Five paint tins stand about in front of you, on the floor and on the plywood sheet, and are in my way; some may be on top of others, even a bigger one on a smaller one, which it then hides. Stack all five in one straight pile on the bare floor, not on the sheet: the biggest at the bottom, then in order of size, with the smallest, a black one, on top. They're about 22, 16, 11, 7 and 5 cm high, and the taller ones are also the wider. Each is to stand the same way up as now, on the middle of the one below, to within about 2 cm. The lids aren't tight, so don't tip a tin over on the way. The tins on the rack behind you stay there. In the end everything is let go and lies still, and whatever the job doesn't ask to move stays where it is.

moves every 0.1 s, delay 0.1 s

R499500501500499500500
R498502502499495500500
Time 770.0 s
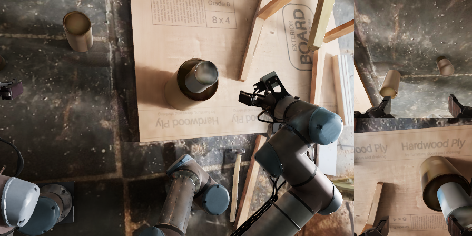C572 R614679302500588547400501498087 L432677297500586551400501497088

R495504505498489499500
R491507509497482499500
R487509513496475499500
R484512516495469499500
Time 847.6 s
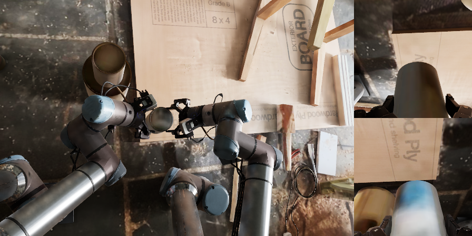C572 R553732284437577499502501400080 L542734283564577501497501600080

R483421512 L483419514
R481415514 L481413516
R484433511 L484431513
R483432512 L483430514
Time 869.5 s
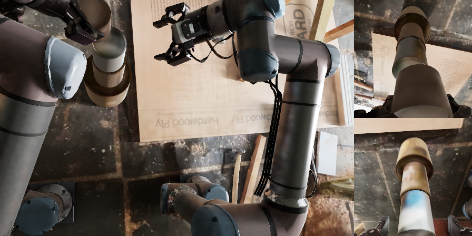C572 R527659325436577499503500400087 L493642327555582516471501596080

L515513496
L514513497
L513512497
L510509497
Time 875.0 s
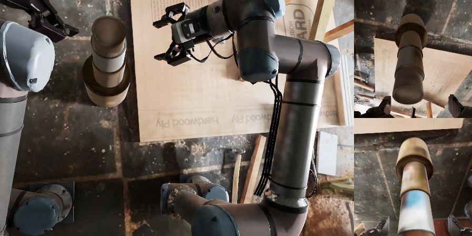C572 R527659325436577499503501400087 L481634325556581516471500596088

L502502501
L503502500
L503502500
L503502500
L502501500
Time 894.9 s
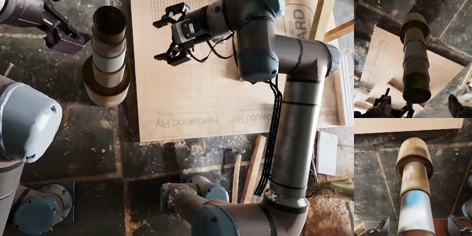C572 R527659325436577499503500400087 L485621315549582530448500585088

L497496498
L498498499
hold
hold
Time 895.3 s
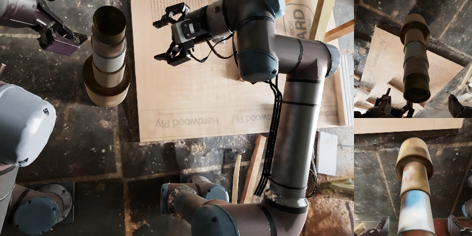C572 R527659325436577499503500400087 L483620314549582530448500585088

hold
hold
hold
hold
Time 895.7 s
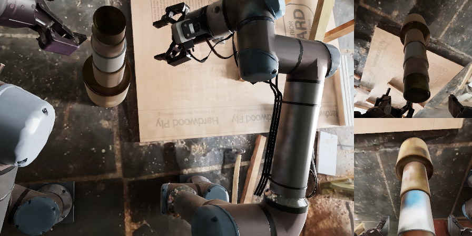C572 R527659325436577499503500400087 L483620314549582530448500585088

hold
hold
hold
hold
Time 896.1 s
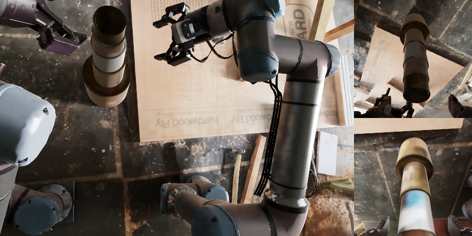C572 R527659325436577499503500400087 L483620314549582531448500585088

hold
hold
hold
hold
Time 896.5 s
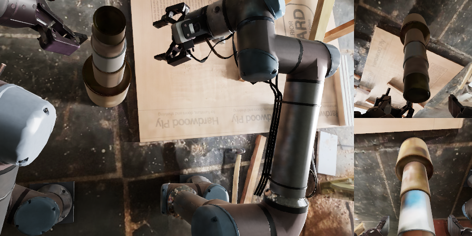C572 R527659325436577499503500400087 L483620315549582530448500585088

done
